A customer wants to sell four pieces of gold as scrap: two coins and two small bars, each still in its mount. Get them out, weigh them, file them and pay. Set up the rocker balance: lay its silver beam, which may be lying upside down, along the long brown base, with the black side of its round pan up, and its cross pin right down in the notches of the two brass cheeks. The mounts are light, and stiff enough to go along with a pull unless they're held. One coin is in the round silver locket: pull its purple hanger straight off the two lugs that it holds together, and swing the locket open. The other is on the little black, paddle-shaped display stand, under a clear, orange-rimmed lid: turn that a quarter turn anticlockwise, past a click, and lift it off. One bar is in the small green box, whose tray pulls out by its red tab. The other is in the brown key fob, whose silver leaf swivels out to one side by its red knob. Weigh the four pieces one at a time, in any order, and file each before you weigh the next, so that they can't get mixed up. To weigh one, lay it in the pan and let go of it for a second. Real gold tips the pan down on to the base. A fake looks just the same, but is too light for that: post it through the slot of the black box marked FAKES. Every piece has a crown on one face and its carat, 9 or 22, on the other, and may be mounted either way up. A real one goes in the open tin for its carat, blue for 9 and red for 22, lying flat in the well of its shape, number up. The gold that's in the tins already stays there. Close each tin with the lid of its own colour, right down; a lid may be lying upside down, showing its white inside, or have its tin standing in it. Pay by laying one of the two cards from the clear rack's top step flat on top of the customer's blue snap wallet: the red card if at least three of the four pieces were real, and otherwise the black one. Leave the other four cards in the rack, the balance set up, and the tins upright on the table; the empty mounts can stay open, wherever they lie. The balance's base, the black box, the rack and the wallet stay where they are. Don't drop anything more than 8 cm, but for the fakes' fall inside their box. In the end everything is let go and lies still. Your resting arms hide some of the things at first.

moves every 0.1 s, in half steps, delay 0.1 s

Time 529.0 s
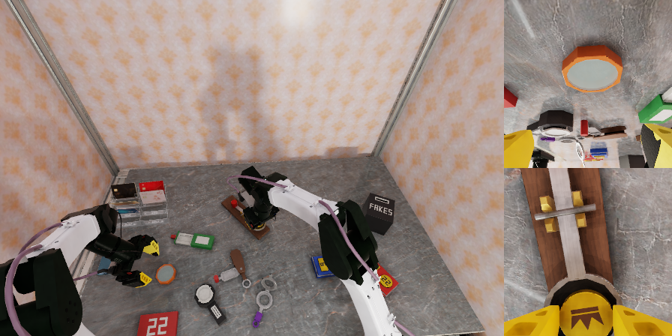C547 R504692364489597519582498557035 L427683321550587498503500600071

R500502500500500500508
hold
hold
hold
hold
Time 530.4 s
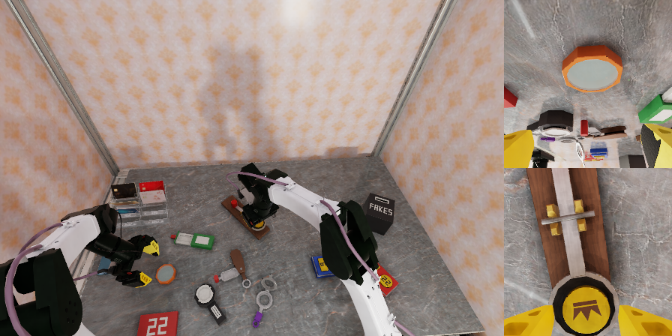C547 R504689365489597519582498557043 L427683321550587498503500600071

R500474500
R498474500
R498478500
R500484500
R500492498
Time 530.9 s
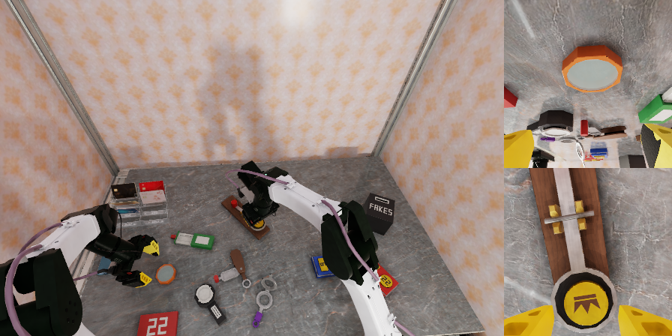C547 R504686365489597520582498557043 L427683321550587498503500600071

R500496500
hold
hold
hold
R500494502494514506507
R502490502485528511507
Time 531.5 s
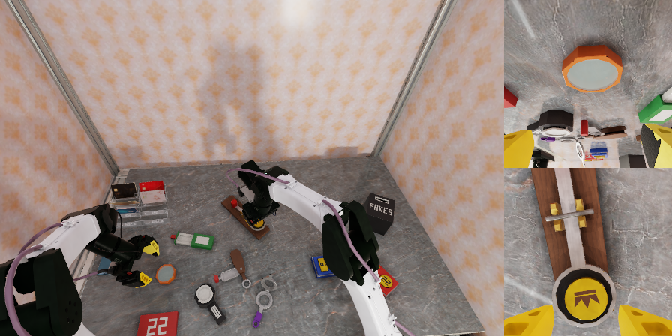C547 R504685364488597519582499557046 L427683321550587498503500600071

R504490500479540517500
R512504499473548517500
R516522493465552514500
R514526491463554514500
R510534490461554514500
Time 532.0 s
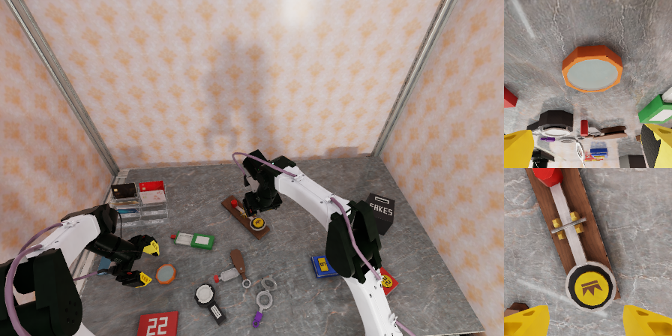C547 R504677366479597516593514534049 L427683321550587498503500600071

R511550488457552512500
R511558488455552510500
R508562490455552510500
R508562490453552510500
R506558490453552510500
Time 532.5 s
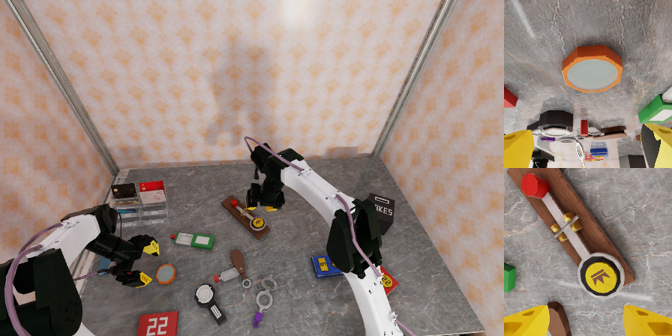C547 R505675366472596507596528503049 L427683321550587498503500600071

R506558492454552508500
R506558490452552508500
R507560488452552508500
R507560488450552508500
R507558488450552506500
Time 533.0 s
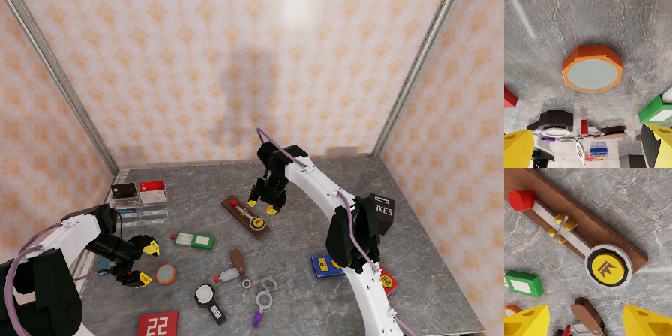C547 R506675366464593499589534470049 L427683321550587498503500600071

R506558490448552506500
R507558488448550506500
R507556488448550506500
R507556488446550505500
R507556488446550505500
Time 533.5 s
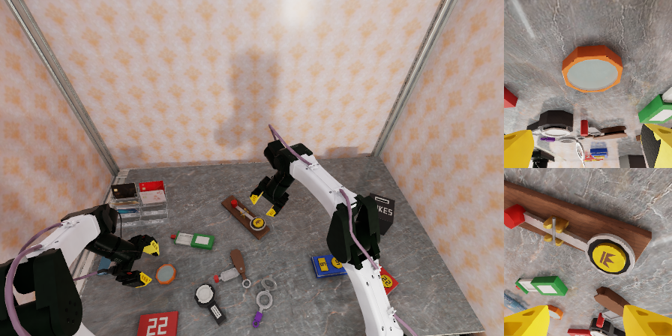C547 R507675366456589492574531440049 L427683321550587498503500600071

R506558490444550505500
R509560488442550505500
R509564488440548505500
R509564486440548503500
R507566486438546503500
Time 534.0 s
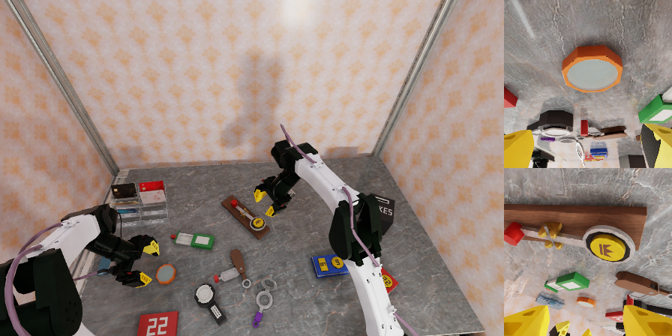C547 R508676367447583486552520417049 L427683321550587498503500600071

R507568484438546503500
R507572482436546503500
R509574482436546503500
R507574484446534501500
R505570486458522500500
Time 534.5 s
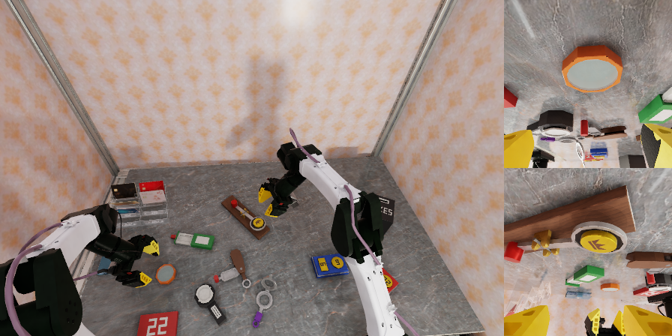C547 R509677367439577481530500404049 L427683321550587498503500600071

R501566488470514501500
R501566488474510499500
R503566488476506499500
R502560490478506499500
R504556490480504497500
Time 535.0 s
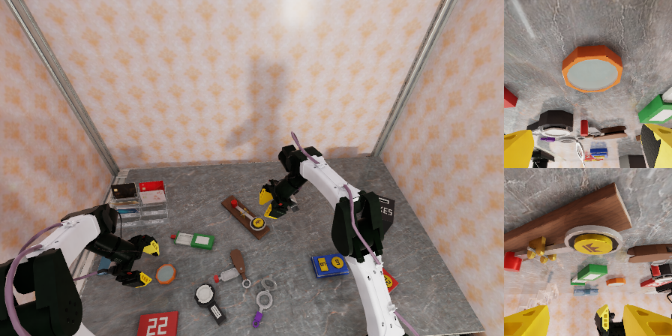C547 R508679366438575479525494403049 L427683321550587498503500600071

R504544492484504497500
R504522496492502500500
hold
R500496500
R500496500
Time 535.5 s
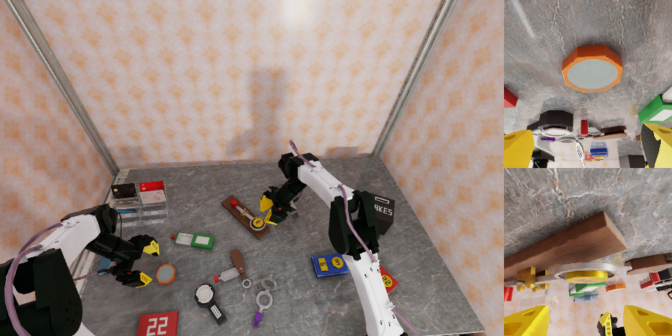C547 R509686365438574474523486404049 L427683321550587498503500600071

R500496500
R500496500
R500496500
R500496500
R500496500
hold
R500496500
R492506496
R486514493
R486514493
R482512495
R478508497
R476508493
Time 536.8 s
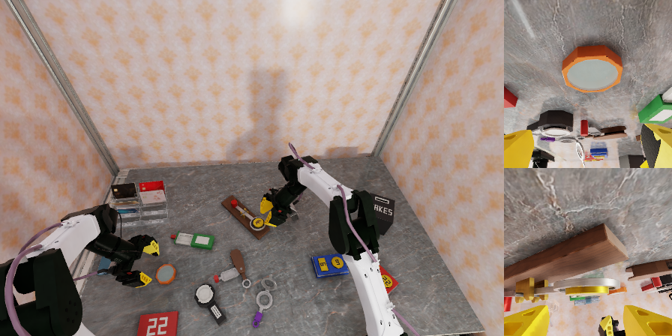C547 R509689365438574474522485404049 L427683321550587498503500600071

R472506493
R472504491
R474502493
R476502493
R476502493
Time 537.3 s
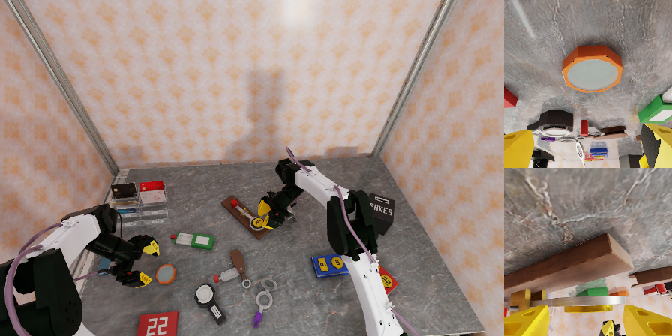C547 R507692364438574474522486404049 L427683321550587498503500600071

R478500491
R480498491
R482492493
R484490495
R484490495
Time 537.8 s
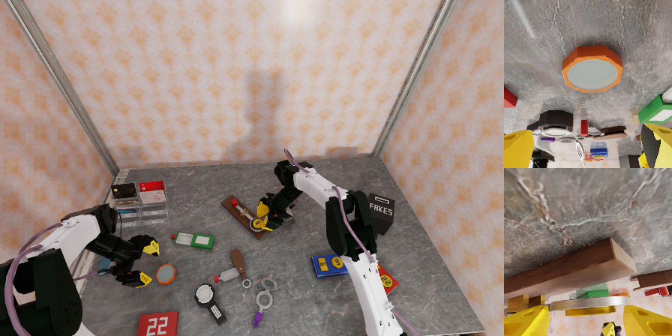C547 R506693364438574475522485404049 L427683321550587498503500600071

R484490495
R486490495
R492490498
R498492500
R500492500
R500490500
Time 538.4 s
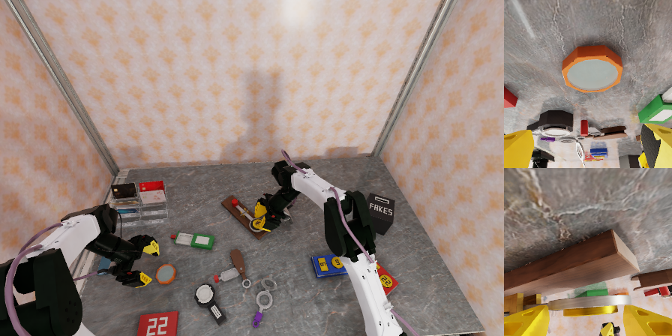C547 R504693363438574474523486404049 L427683321550587498503500600071

R502490500
R500490500
R502492500
R500494500
hold
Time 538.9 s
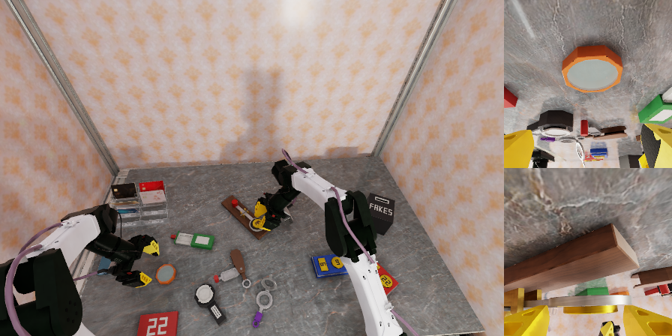C547 R504692363438574475523487404049 L427683321550587498503500600071

hold
hold
R502502500502500500480
R502502500502500500480
R500502500502500500489
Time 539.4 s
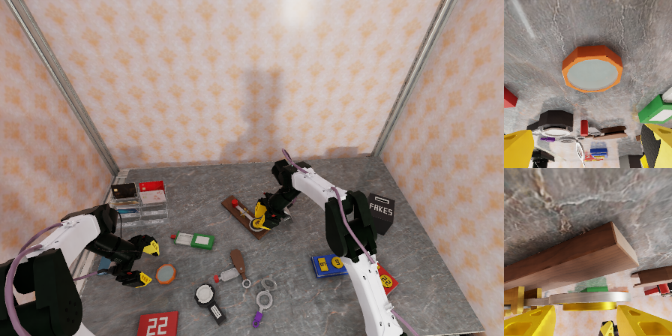C547 R504692363438574475523486404035 L427683321550587498503500600071

R500500504
R500500504
hold
R500500502502500500506
hold
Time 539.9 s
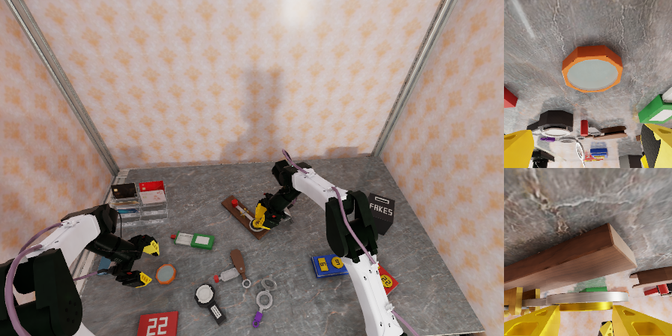C547 R504692363437574475523487404035 L427683321550587498503500600071

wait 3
R500494500
R500486500
R500478500
R500470500
R500464500
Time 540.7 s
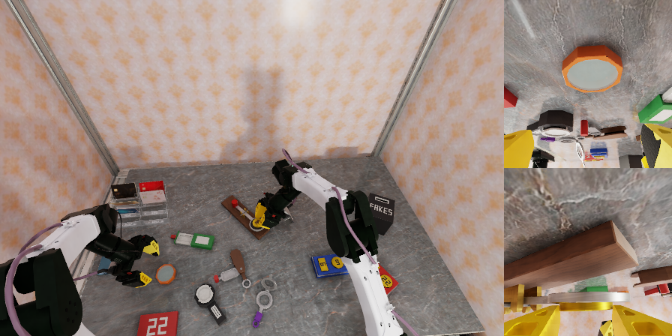C547 R504691363437574476523488403035 L427683321550587498503500600071

R500458500
R508438500
R516420499498498496500
R542420500507492486500
R572430501515486477500
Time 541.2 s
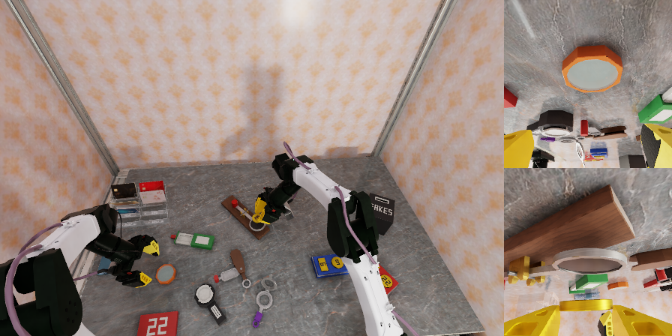C547 R504683365437574477523490403035 L427683321550587498503500600071

R574460494513484475500
R594474499515484471500
R604478503520482469500
R596478505519482473500
R600472509525480471500
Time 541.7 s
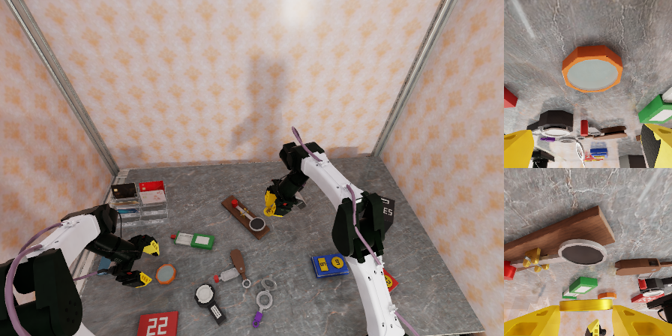C547 R517675365451585481531497405035 L427683321550587498503500600071

R604472509531478471500
R588478506525482475500
R594486506521482473500
R597492515520480469500
R598502511514480467500
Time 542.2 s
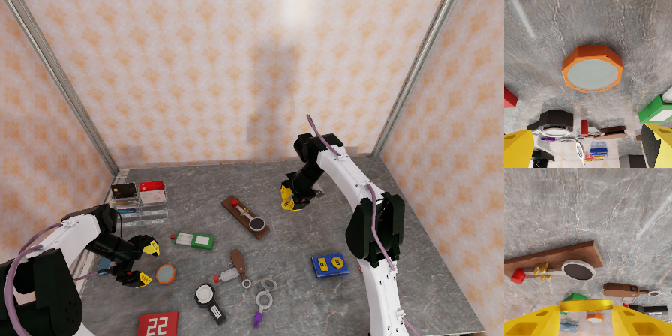C547 R530669367463593493541509409035 L427683321550587498503500600071

R606498509516480465500
R612490507520478463500
R602486503520480467500
R604484511522478467500
R605490519526478465500
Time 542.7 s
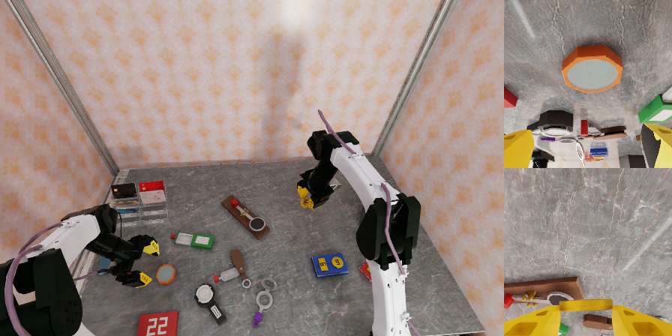C547 R546667367480598500552510415035 L427683321550587498503500600071

R595496523524480469500
R601496525526478467500
R607490531530476465500
R597490529528478467500
R603488531530480465500
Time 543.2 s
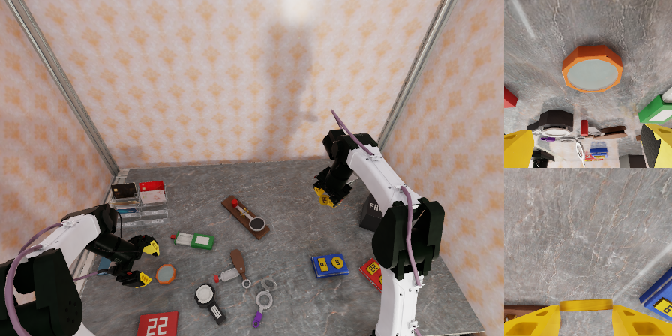C547 R562666368495599511563512423035 L427683321550587498503500600071

R604486535532478465500
R596490535528480467500
R602486537530480465500
R604486539532478463500
R594488535528480465500
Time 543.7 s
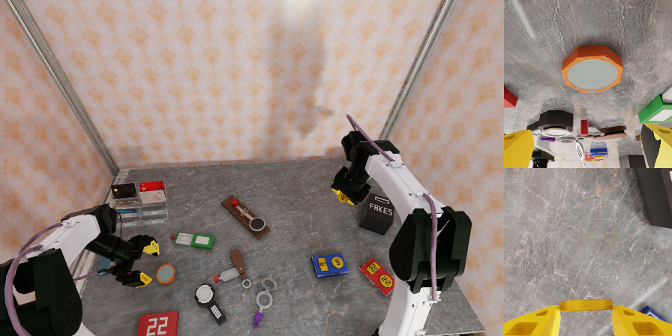C547 R577665369507597525572512432035 L427683321550587498503500600071

R602482539532480463500
R606480543534478462500
R596482539532480465500
R602478543534480464500
R604476547536478462500
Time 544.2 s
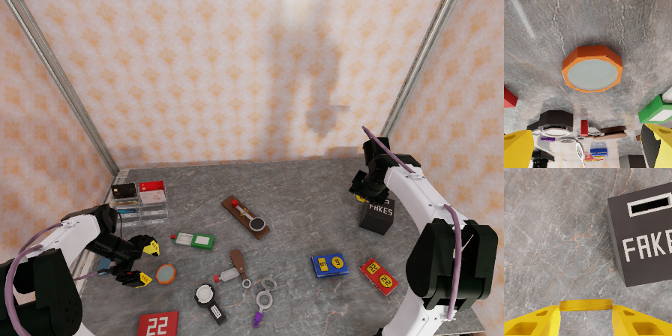C547 R592665371516591539581510443035 L427683321550587498503500600071

R596478543532482463500
R598478545536480462500
R594480545536480462500
R586480542534482464500
R570486543529486471500
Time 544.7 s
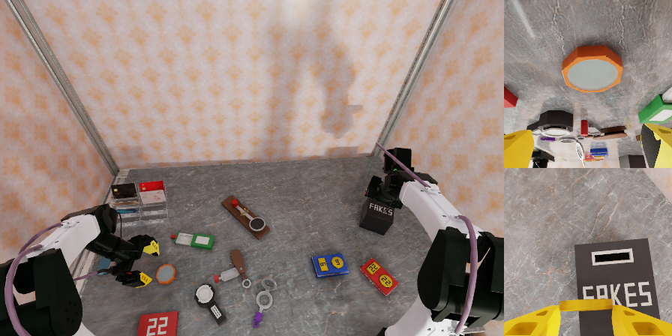C547 R607667372525581552588504452035 L427683321550587498503500600071

R550490544527488477500
R538496538523492483500
R534496534519494487500
R533492532517496489500
R531494529514498491500
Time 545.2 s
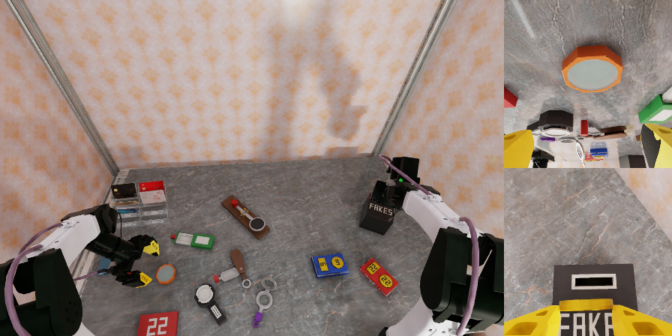C547 R611669375528576559590501457035 L427683321550587498503500600071

R525504525512498493500
R523510521510500492500
R523514519508500492500
R523510521508500494500
R523504523508500494500
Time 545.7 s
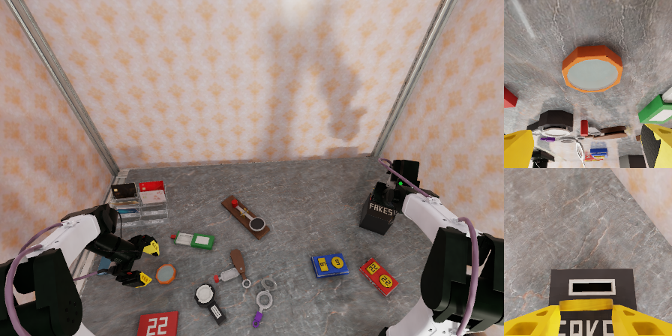C547 R611671375528574561590501457035 L427683321550587498503500600071

R523502523508500494500
R523504521506500494500
R523506519506500494500
R523506519504500494500
R519508517504500494500
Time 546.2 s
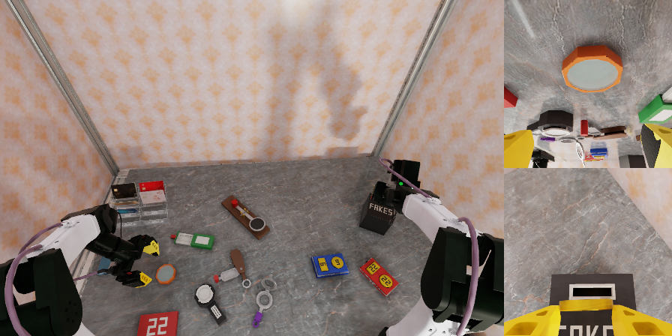C547 R613670376529572563591501458035 L427683321550587498503500600071

R511510513
R506506510
R504500504
hold
hold
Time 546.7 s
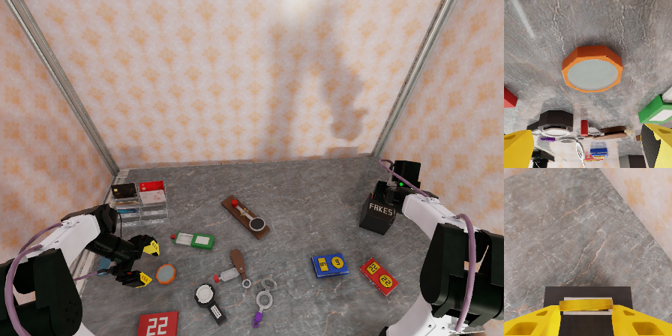C547 R614671378529571564591500458035 L427683321550587498503500600071

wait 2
R500510498496504502500
R500516496492508504500
R500520496492510504500
R500518496492510504500
R498512496496508502500
R496506498498506502500
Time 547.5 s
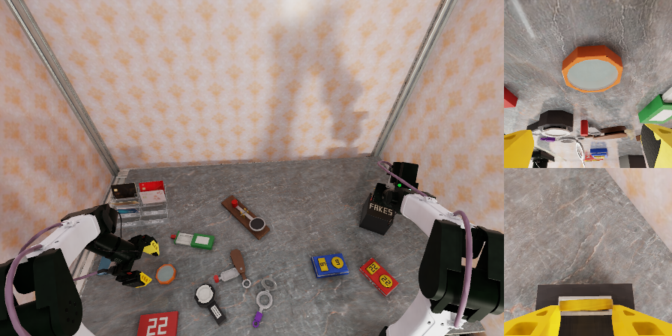C547 R614675378530573561590499457035 L427683321550587498503500600071

R496506498
R496510498
R496510498
R496510498
R496508498
R496506498
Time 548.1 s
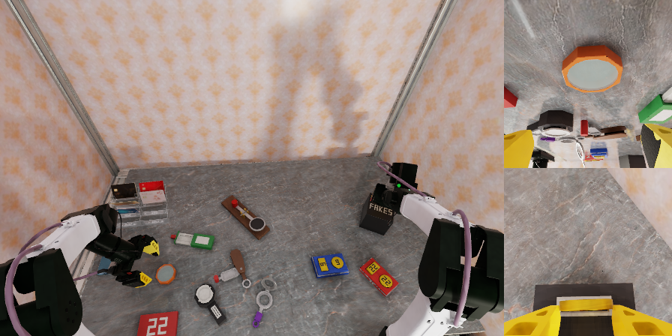C547 R614676378530574561590499456035 L427683321550587498503500600071

R496506498
R496506498
R498506496
R498506496
R496504498
hold
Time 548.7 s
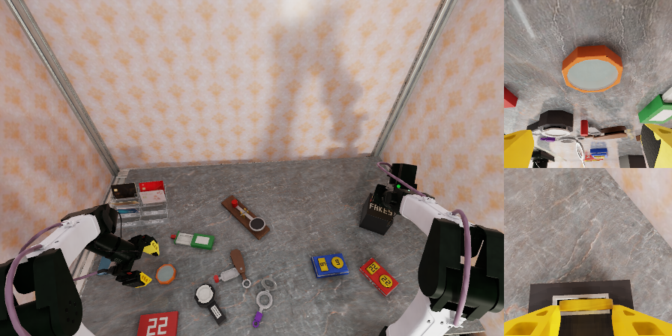C547 R615677377531574559589500454035 L427683321550587498503500600071

R496498502
R496498502
R496498502
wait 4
R500502502
R500506502
R500510502
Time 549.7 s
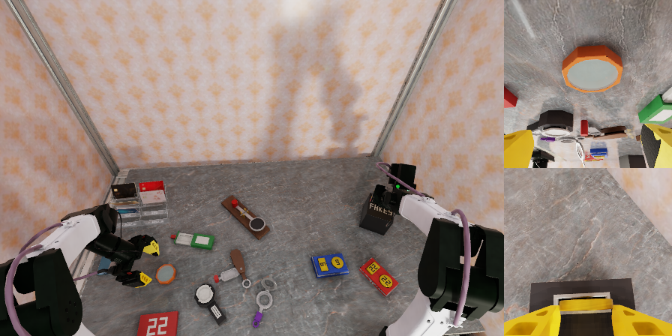C547 R615676377531574560589500454035 L427683321550587498503500600071

R500514500
R498518498
R498518500
R500512500
R500508500
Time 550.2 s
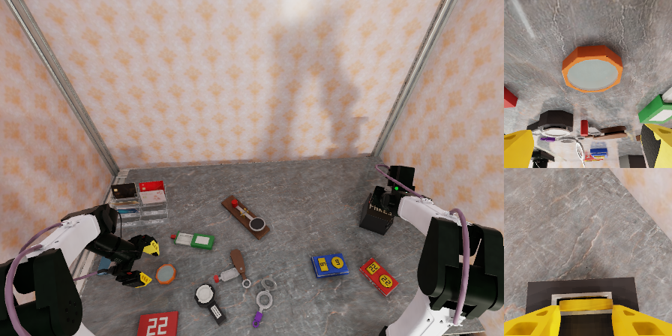C547 R614679377531574560589500454035 L427683321550587498503500600071

R500504500
hold
hold
hold
hold
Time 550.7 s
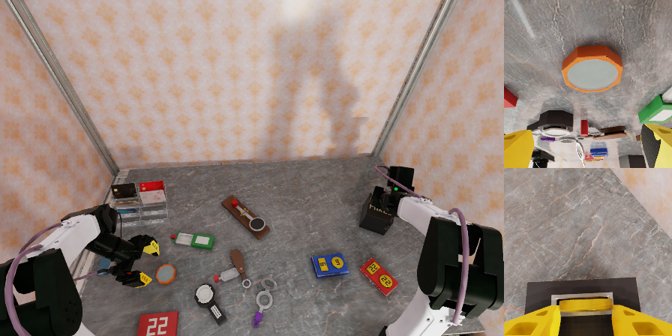C547 R614679377531574560589500454035 L427683321550587498503500600071

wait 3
R500502500498500500514 L502498494506516500507
R500502500498500500510 L505498488512530503507
R500494500498500500505 L507496480518544503500
R500486500 L509496474520552503500
R500476500 L508494468522556503500
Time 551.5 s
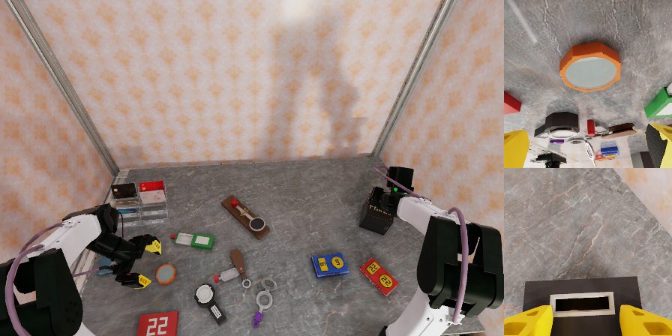C547 R614680377531574560589500454045 L428684321550587497517493598078

R500466500 L508492464522558503500
R500456500 L508490464524558503500
R502446504 L508488464526558503500
R502440504 L506490464526558503500
R502436504 L506490464526560503500
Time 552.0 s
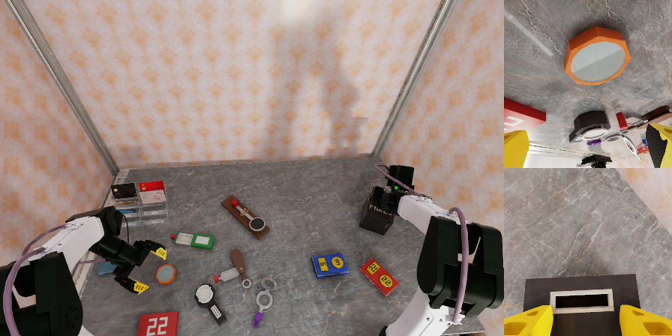C547 R614679377531576558589499454045 L430684317548587493547480586078

R500450502 L506492466524560503500
R500462500 L506492466524560505500
R500464500506500498500 L506494466524560505500
R500464502506500498500 L506494464526558503500
R500464500506500498500 L504494466526558503500
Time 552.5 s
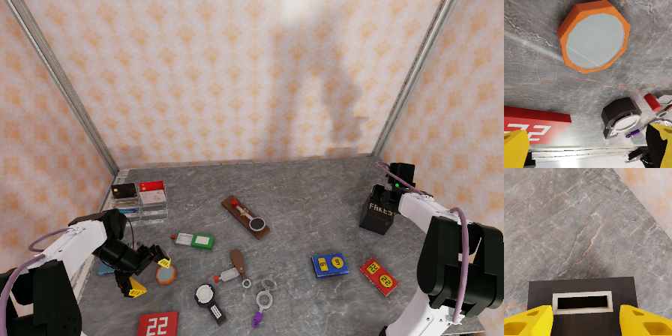C547 R614678377531576557589499454045 L431684312545589490572470563078

R500464500506500498500 L504494468526558503500
R500464500506500498500 L503496470526560503500
R500464500506500498500 L503496470526560503500
R500464502506500498500 L503498470526560503500
R500468502 L503498472528560503500
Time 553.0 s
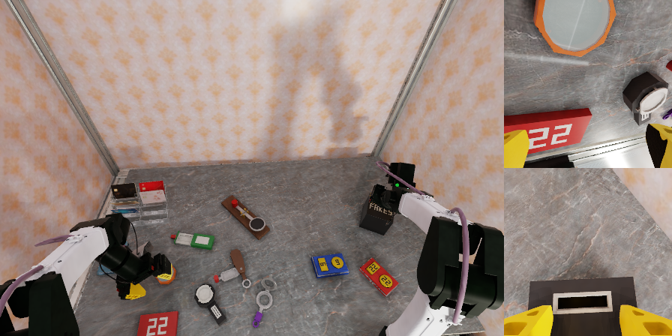C547 R614676377531575558589499454045 L433684308542590488588464532078

R502478502 L503498472528558503500
R502488502 L503500476528558503500
R502494502 L501500478530558505500
R502496502 L501502482530560503500
R502496502 L501504484532560504500
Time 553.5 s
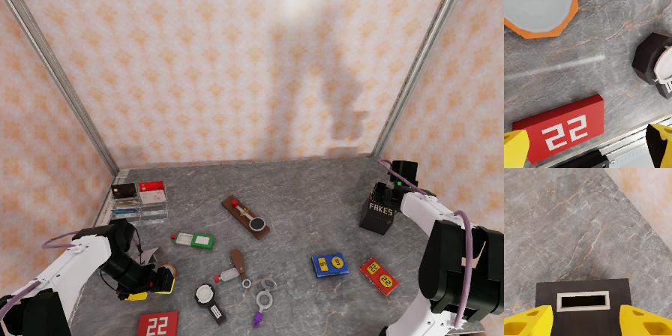C547 R614674377531575559589500454045 L435684302538592487592461497078

R502496502 L501504486532558504500
L501506488534558504500
L500504490534558504500
L500506492534558504500
L502506492534560504500
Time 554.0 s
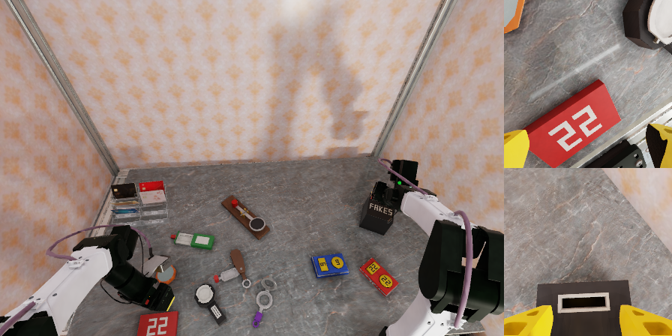C547 R614673377531574559589500454045 L436685297534593488585464462078

L502508492534560504500
L502508492534558504500
L500508494534558502500
L500508494534558502500
L502508494534558502500
